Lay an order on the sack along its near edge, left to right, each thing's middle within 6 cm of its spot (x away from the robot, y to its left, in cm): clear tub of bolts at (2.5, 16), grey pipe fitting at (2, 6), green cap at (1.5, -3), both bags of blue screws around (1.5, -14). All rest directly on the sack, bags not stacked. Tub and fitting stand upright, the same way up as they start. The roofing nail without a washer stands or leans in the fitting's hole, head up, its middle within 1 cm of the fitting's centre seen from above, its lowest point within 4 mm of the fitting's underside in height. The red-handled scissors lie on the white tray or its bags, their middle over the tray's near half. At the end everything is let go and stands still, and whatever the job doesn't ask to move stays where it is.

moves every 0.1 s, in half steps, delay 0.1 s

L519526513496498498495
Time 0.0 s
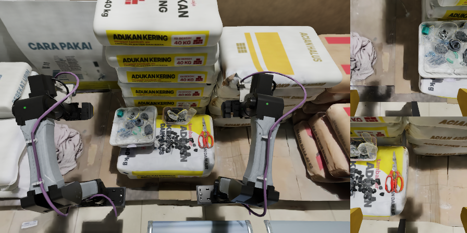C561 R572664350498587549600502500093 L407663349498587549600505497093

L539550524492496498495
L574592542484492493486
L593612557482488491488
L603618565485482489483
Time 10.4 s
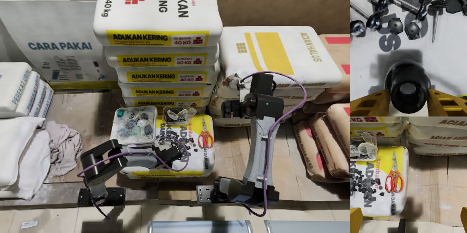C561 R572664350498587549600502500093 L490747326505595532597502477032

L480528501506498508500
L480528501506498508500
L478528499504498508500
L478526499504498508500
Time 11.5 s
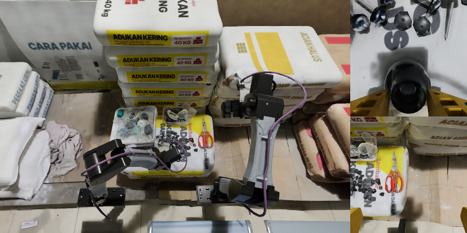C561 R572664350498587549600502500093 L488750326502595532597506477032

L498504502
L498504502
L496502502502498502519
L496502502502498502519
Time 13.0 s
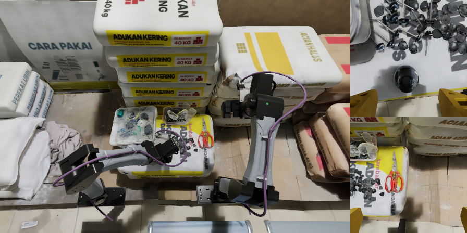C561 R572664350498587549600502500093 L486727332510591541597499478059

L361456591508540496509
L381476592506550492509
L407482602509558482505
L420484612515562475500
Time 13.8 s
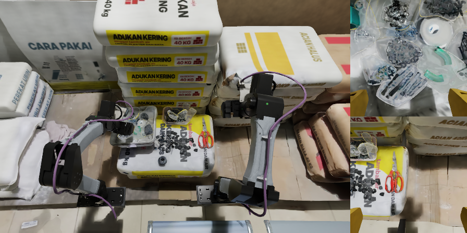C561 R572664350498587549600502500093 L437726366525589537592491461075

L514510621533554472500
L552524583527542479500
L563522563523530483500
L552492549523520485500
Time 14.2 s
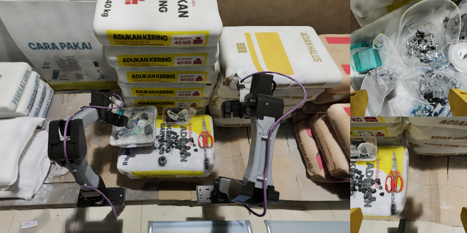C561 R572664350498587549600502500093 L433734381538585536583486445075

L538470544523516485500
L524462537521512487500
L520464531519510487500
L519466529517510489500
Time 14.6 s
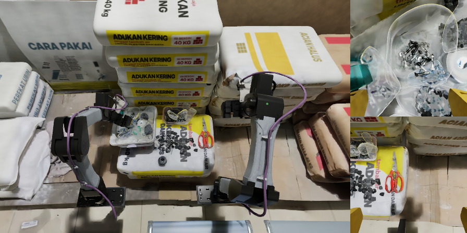C561 R572664350498587549600502500093 L436736383541583538580487442075

L517468527515510489500
L517468523513510489500
L517468523513510489500
L519468523513510489500
L519468523513510489500
L517468523513510489500
L517468523513510489500
L517468523513510489500
L519468523513510489500
L519468523513510489500
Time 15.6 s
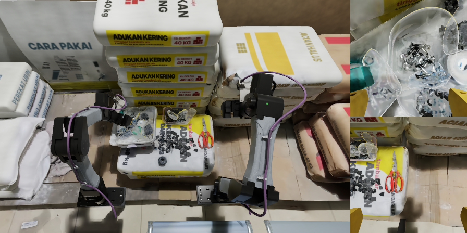C561 R572664350498587549600502500093 L436735384541583539580488441075

L517472519511508489500
L515478515508508490500
L513480515508508490500
L513480515508508490500
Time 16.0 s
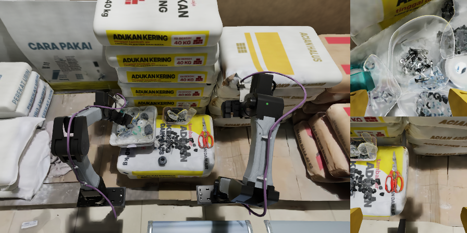C561 R572664350498587549600502500093 L437734385542582539579488441075

L513480513508508490500
L513480513508506490500
L513480513508506490500
L513480513508506490500
L515480513508506490500
L515480513508506490500
L517486521510506493500
L517492529510504493500
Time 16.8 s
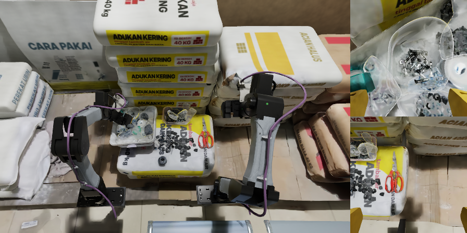C561 R572664350498587549600502500093 L437734385542581540579488440075

L524496537512504491500
L532500544515506489500
L530502542514504493500
L524506541512500497500
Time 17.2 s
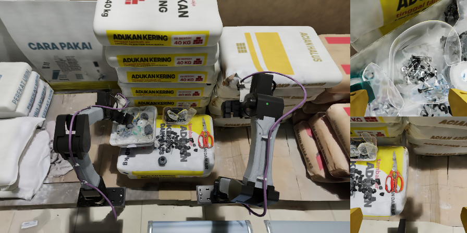C561 R572664350498587549600502500093 L438736387543581541579489439075

L520504535510498497500
L518502533508498496500
L515500529506498496500
L511500525506498496500
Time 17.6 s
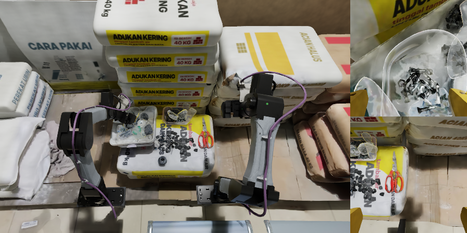C561 R572664350498587549600502500093 L441739390544579542578490438075

L507500518
L505500512502500498500
L508502502498502496500
L512506493494504494500
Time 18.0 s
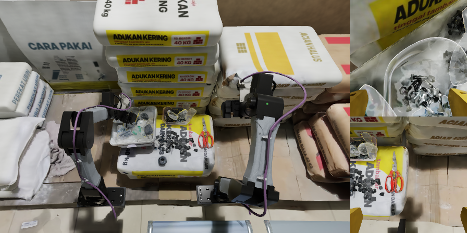C561 R572664350498587549600502500093 L442739391544579544578491438075

L512506493494504494495
L512506493494502494495
L512504493496502494492
L512504493496504494492
L512504493496504494492
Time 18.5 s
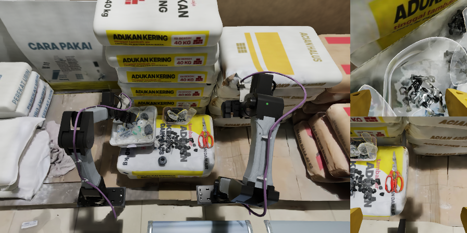C561 R572664350498587549600502500093 L442740391544579543578491438067

L510504493496502494492
L510502493496502494492
L510502493496502494492
L510502493496502494492
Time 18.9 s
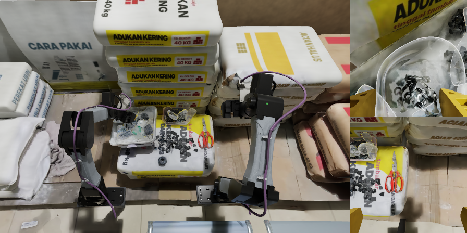C561 R572664350498587549600502500093 L442740391544579543578491438056

L510502493496502494492
L510502493496502494495
L510502495496502494495
L510502495496502494506
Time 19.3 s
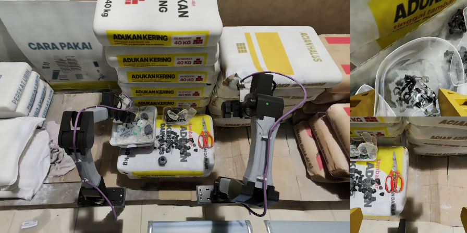C561 R572664350498587549600502500093 L442740391544579543578491438054

L510502495496502494500
L510502495496502494500
L510502495496504494500
L510502495496504494500
L508502494496502496500
L506502494
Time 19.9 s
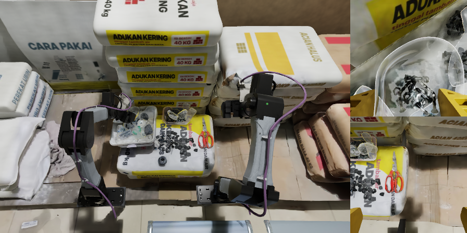C561 R572664350498587549600502500093 L442740391545578543578489438054

L506502494
L506502494
L506502494
L506502494
L504504494
L504504496
L504504496
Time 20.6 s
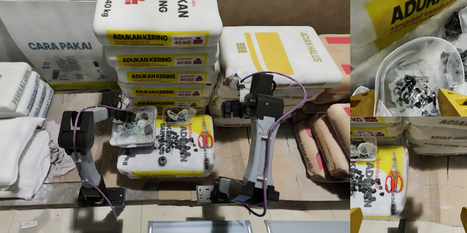C561 R572664350498587549600502500093 L443740391546578543578489438054

L502504496
L502504496
L502504496
L502504494
L502504494
L502504496
L502504494
L502504494
L502504496
L502504494
L502504494
L500456502502500502500
L498408508506498504500
L507380470508510506500
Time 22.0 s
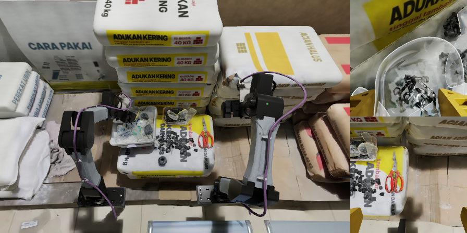C561 R572664350498587549600502500093 L443739391546579541577487438054

L513358435511522511500
L521368391519536513500
L527404351519546515500
L529460317513554519500
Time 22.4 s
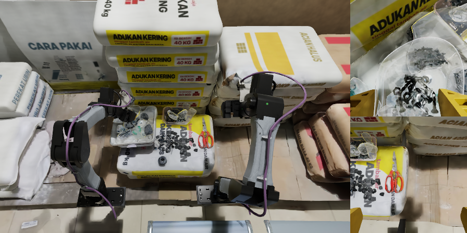C561 R572664350498587549600502500093 L447724384548579539573489432054

L529488311513556523500
L525502319521560523500
L523508325527560523500
L524530383539542516500
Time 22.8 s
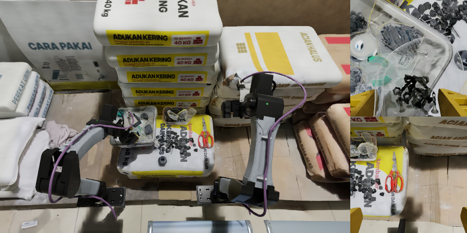C561 R572664350498587549600502500093 L457721349552582524548495412054

L527554439548524506500
L520586491546506500500
L519596529546498496500
L510582545540494496500
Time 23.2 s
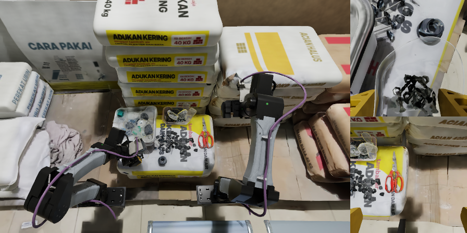C561 R572664350498587549600502500093 L462735327554582517530500405054

L504564546534494498500
L500534548532494498500
L498522544528494499500
L494512536524494501500
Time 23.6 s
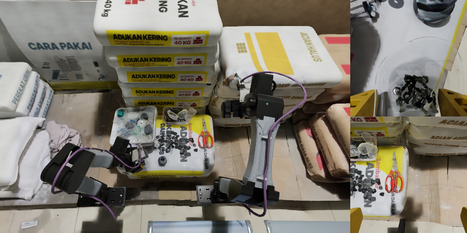C561 R572664350498587549600502500093 L462751325554583516530500405054

L493510530520494503500
L487512521516494505500
L483514515514494507500
L481512511512494509500
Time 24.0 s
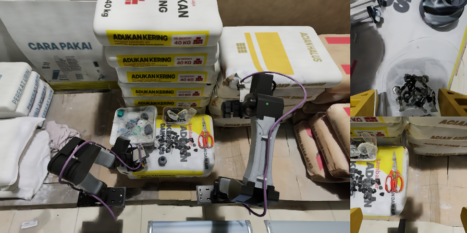C561 R572664350498587549600502500093 L464752327556581520529503404055

L480510509509494510500
L478510507509494510500
L478510507509492510500
L478510507509492510500
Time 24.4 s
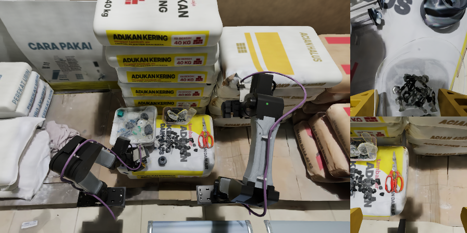C561 R572664350498587549600502500093 L464752327557580520529504404054

L478510507507494512500
L478510507507494512500
L478510507507494512500
L478510507507494512520
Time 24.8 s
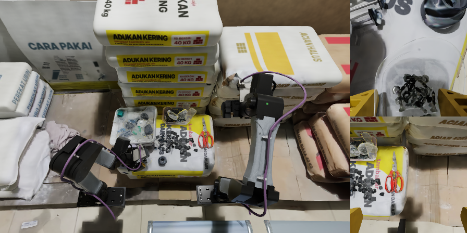C561 R572664350498587549600502500093 L464752327557580521530504405054

L478510507507494512520
L478508509509494510513
L483502511510494508500
L489498511510496504500
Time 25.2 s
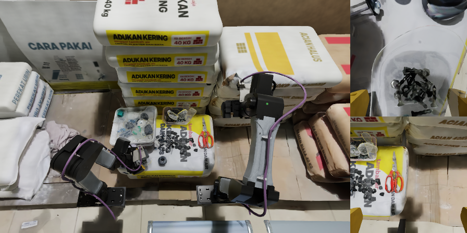C561 R572664350498587549600502500093 L462754326553582521531504405074

L493494516510498502500
L491460524514498503500
L486424531518496503500
L482378531518496503500
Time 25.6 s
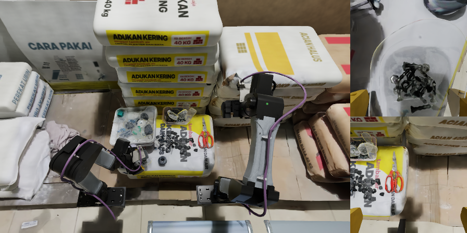C561 R572664350498587549600502500093 L462754326552583521531504405074

L479354529512494503500
L462366542491480512495
L449378566477464519495
L442416583461454522492
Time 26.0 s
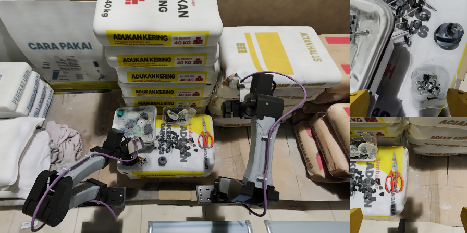C561 R572664350498587549600502500093 L460729335552579531537512408071

L441442593455446520492
L432470611451438516492
L426480626453430514492
L421496634457426510492
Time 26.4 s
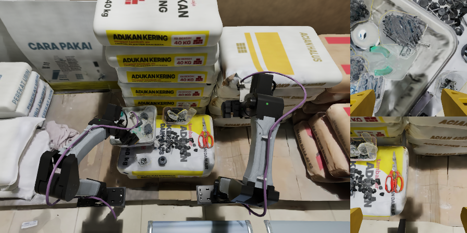C561 R572664350498587549600502500093 L455721352540588526555499416061

L425508634460424508492
L449538600468440504492
L472562571476454503493
L490566532486472503500
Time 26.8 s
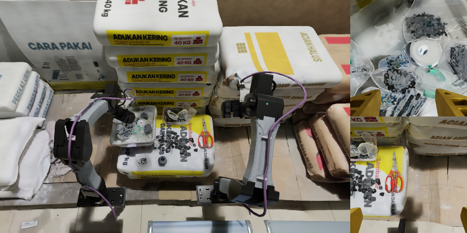C561 R572664350498587549600502500093 L444726378530594519582485444048

L499556526496484504500
L497522530508490504500
L496504532512494503500
L495496526512496503500
